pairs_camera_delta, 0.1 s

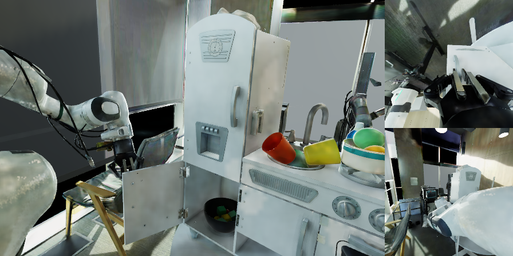R -227 205 830, 22 97 -10, 81 -12 57, 24. Camera 265, 4 -97 -25

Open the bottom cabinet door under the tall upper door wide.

position x=-7 y=-35 z=+2 rotation rx=-0.4 ry=+0.4 rz=+0.7 grip=+41
